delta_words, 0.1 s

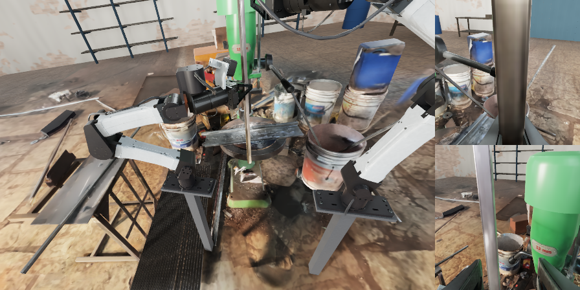R 102 9 529, -52 2 86, 86 -2 52, 43. L 68 222 567, 87 0 49, 49 -3 -87, 13. Camera 569, -7 62 78, 99 12 0

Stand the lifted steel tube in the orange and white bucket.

R left 8 up 5 near 2 tipaway 0 open 1 L right 6 down 15 away 2 tipaway 1 ccw 2 tipleft 1 close 13
